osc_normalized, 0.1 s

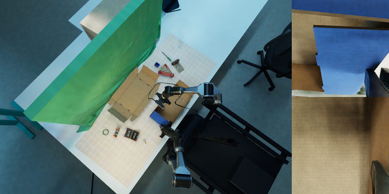R 343 -9 49, -2 22 -98, 100 0 -2, 2. L 215 155 79, 52 -4 -85, -7 99 -8, 11. Camera 319 238 1218, 13 -16 -98, -78 -63 0

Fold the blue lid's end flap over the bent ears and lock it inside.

[0.000, 0.000, 0.000, 0.000, 0.000, 0.005, 1.00, -0.005, -0.003, 0.004, -0.076, 0.036, -0.015, 0.51]
